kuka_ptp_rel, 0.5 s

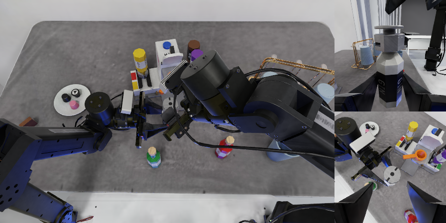R joints 55 82 93 -62 8 6, 234 -19 292, 43 44 -79, 72 -70 0, 58. L joints -26 96 33 63 64 0, 257 6 182, 1 -100 -1, -100 -1 4, 42. Camera -1 -3 726, 46 2 -89, 2 -100 -1

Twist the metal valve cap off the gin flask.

R: GRIP(58.0)
L: PTP_REL {A1 0.08, A2 -0.05, A3 0.06, A4 -0.35, A5 0.13, A6 0.10}
L: GRIP(0.0)
